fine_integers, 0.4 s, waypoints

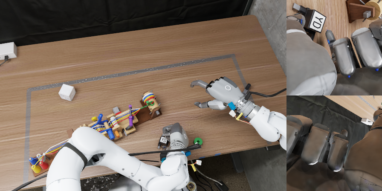R 481 -209 226, 43 45 -78, -86 -7 -51, 57, tips -69 -129 234, -66 -198 235, -30 -145 134, -9 -147 131, 10 -153 122. L 380 -79 46, 38 53 -76, 84 -55 4, 44, tips -65 141 225, -64 197 226, -30 153 127, -9 155 123, 10 160 115. Camera 47 80 1131, 46 -9 -88, -19 -98 0
48056,-20944,22570,-19140,15617,-586,5675,-6906,-12900,23425,-6562,-19797,23484,-2997,-14460,13415,-894,-14678,13054,997,-15349,12244,38045,-7901,4635,-23647,-13032,-8972,4413,-6468,14146,22500,-6403,19700,22628,-2982,15291,12708,-906,15486,12329,1035,16050,11513

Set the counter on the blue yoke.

48058,-20944,22576,-19138,15622,-580,6004,-6879,-12969,23424,-6527,-19711,23483,-2993,-14454,13423,-897,-14685,13046,996,-15352,12241,38434,-7505,3514,-23655,-13073,-8971,4276,-6492,14096,22507,-6385,19653,22624,-2982,15291,12708,-899,15473,12348,1035,16050,11513
